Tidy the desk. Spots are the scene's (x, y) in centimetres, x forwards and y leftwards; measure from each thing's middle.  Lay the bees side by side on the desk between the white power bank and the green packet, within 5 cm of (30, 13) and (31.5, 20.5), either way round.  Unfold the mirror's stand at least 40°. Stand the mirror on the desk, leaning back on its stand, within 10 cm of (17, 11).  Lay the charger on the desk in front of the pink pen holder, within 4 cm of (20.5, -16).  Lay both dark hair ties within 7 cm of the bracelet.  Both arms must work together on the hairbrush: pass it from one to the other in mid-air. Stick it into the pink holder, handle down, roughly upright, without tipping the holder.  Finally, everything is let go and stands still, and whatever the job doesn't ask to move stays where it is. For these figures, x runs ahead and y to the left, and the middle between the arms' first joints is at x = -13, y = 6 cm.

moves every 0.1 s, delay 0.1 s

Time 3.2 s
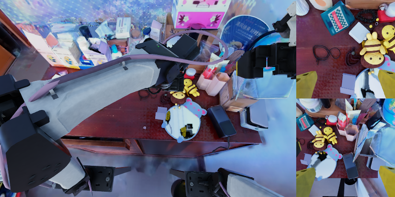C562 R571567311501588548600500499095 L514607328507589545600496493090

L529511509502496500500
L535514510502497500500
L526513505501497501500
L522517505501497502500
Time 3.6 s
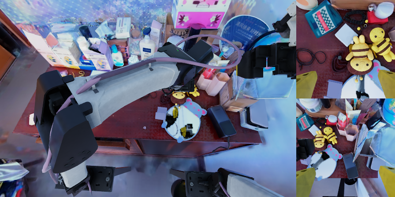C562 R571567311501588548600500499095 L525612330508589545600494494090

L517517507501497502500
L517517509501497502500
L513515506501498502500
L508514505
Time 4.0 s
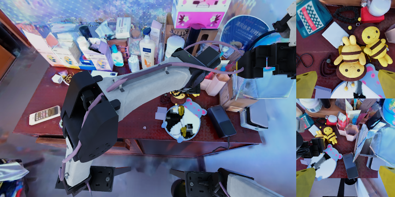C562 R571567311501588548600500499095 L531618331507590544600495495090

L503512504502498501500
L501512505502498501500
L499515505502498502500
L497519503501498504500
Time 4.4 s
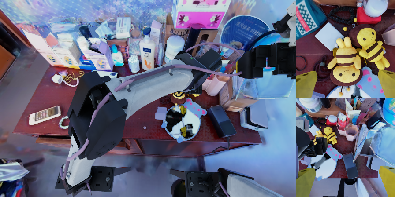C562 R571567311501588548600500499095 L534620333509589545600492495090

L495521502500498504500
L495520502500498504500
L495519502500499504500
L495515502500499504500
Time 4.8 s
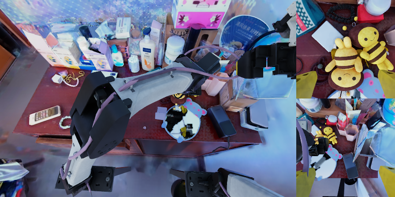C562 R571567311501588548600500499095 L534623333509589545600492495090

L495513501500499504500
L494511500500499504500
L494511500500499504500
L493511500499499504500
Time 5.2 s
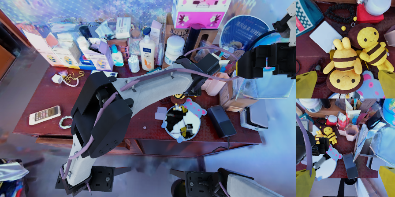C562 R571567311501588548600500499095 L534624333509588546600492495090

L494510500500499504500
L494509500500499504500
L495509499499499504500
L494509500499499505500
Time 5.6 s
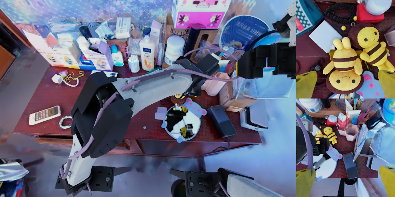C562 R571567311501588548600500499095 L535624333510588546600492495090

L494509499499499505500
L494509499499499505500
L494507500500499504500
L494507500500499504500
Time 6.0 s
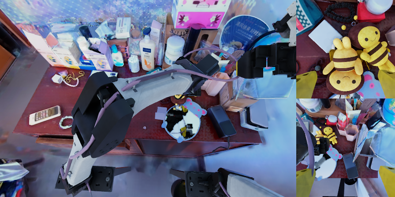C562 R571567311501588548600500499095 L534625333509588546600492495090

L494507500500499504500
L494507500500499504500
L493507500500499504500
L494507500500499504500
L494507500500499504500
L494507499499499504500
L494507500499499504500
L494507499499499504500
L495507499499499504500
L495506499499499504500
L495506499499499504500
L495505499500499503500
L495504500500499503500
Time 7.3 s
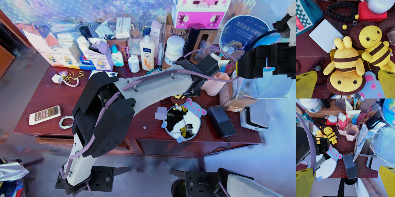C562 R571567311501588548600500499095 L534626333508589546600493495090

L495504500500499503500
L495507495502492504500
L495510490504486504500
L495514486505480505500
L495517483505478506500
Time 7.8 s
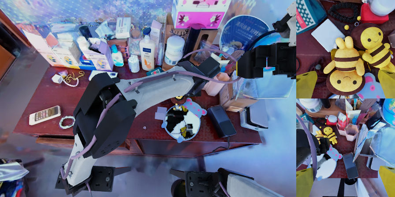C562 R571567311501588548600500499095 L534626332505587548600493502090

L492519487505480506500
L491515493505482505500
L491506499504487503500
L492505501503492502500
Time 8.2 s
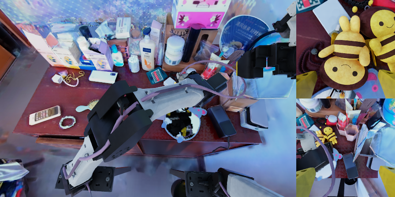C562 R571567311501588548600500499095 L535632327495586551598496517090

L493505502503495502500
L494508502502497503500
L493511501501497504500
L493513501501498504500
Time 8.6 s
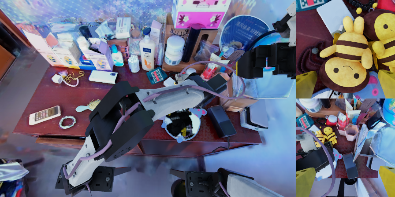C562 R571567311501588548600500499095 L535633327493585552598494521090

L492515501500498504500
L492515502500499504500
L493512501500499504500
L494510500500499504500
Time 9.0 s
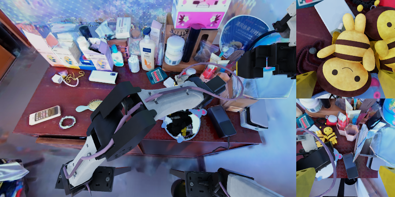C562 R571567311501588548600500499095 L535635328493585552597494522090

L493508500500499504494
L493508499500499505494
L493508499500499505489
L493507499500499505489
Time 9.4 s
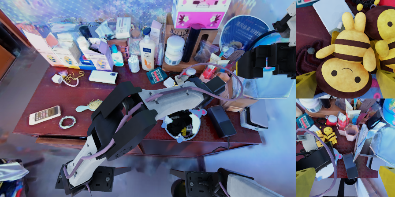C562 R571567311501588548600500499095 L535635328493585553597494522083

L492507500500499504489
L493506500500499504489
L493506499500499504489
L493505499500499504489
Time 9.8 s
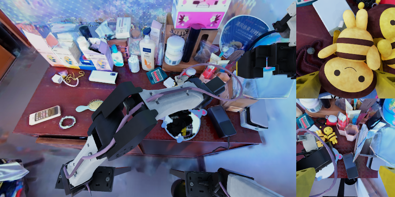C562 R571567311501588548600500499095 L535636328493585553597494522071

L493505499500499504489
L493505499500499504494
L493505499500499504494
L493506499500499504494
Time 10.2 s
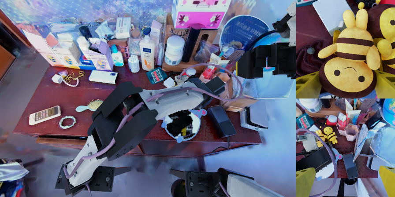C562 R571567311501588548600500499095 L535636328493585553597494522070

L493505499500499504504
L494505499500499504500
L494505500500499503500
L495504500500499503500
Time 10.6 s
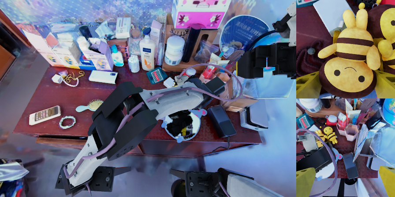C562 R571567311501588548600500499095 L535636328493585553597495522070

L495504500
L495504499
L495504499
L496504499
L495504499
L495504499
L495504500
L495504499
L495504499
L496504499
L495504499
L495504499
L495504500
L495504499
L495504499
L496504499
L495504499
L495504499
L495504500
L495504500
L493491497
L492478494
L489464493
L488451493
L486436497
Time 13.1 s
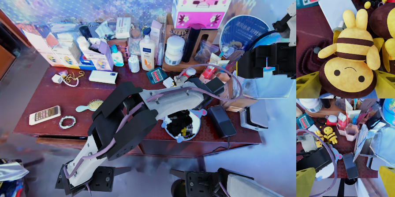C562 R571567311501588548600500499095 L532635327489585552597499523070

L487425500502500498500
L477434507502503497500
L467448512502506498500
L467467512500506500500
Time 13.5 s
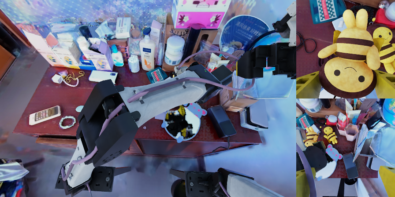C562 R571567311501588548600500499095 L529619327491584553598497522070

L467482515500509500500
L471491516500513499500
L467494517499515499500
L482486516501512496500
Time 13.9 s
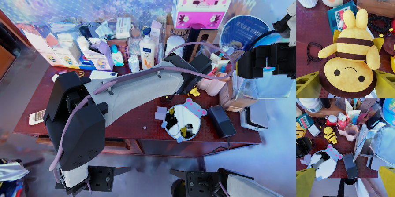C562 R571567311501588548600500499095 L515617331489585551599502517070

L485482520503513494500
L483484519503514494500
L475487519502516495500
L483485516502513495500
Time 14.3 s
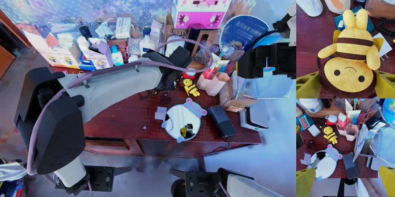C562 R571567311501588548600500499095 L505618337494586551600502509070

L483484519503513495500
L483485519504515495500
L476488520503517495500
L484486517504513495500
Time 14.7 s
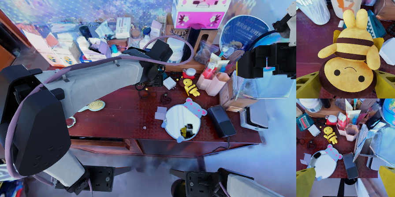C562 R571567311501588548600500499095 L496619342499587550600501500070

L484487520505514495500
L485490520505516495500
L488491516504515495500
L492499514505511495500
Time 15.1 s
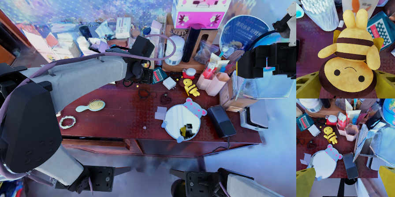C562 R571567311501588548600500499095 L486621347504587549600500491070

L501507511506509495500
L508515507505507495500
L511515507505506495500
L511514509505505496500
